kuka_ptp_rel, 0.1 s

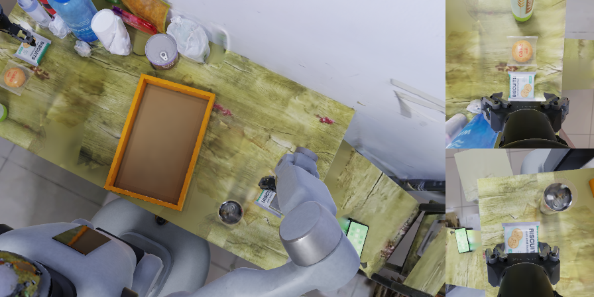R joints -130 -62 36 96 -19 32 -12, 372 -340 65, -16 1 -99, 7 100 0, 80. L joints 133 53 -13 -66 46 -32 -30, 457 579 94, 0 0 -100, -1 100 0, 101. Camera 258 -224 1383, 13 7 -99, 44 -90 0

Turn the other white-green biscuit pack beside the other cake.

R: PTP_REL {A1 -2.73, A2 -0.25, A3 0.45, A4 -1.08, A5 -1.18, A6 -1.50, A7 0.38}
R: GRIP(73.9)
L: GRIP(101.8)
